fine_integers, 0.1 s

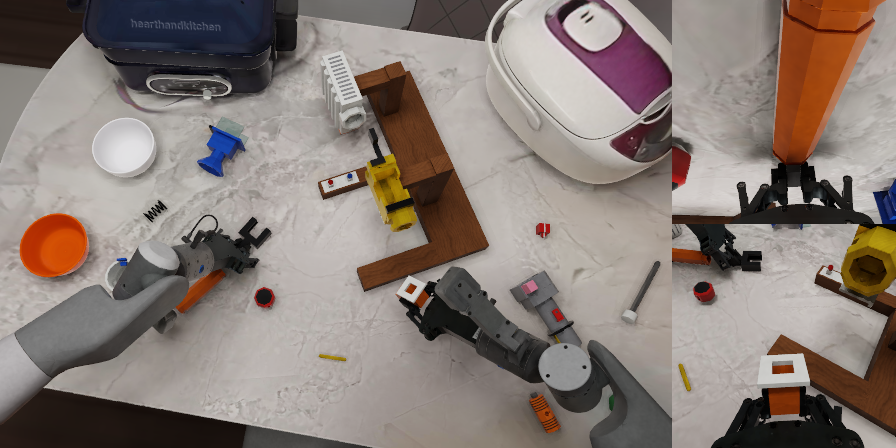R 346 -67 113, 38 71 -59, 89 -45 3, 22. L 404 239 17, 43 -25 -87, 50 87 0, 12. Camera 178 29 949, 30 5 -95, 16 -99 0
34590,-6743,11262,-20823,-13034,-10906,2203,40402,23899,1741,6777,25426,-1847,1153

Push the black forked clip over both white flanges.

36874,-5280,9888,-20798,-10416,-13732,0,40415,23924,1748,6775,25432,-1836,0
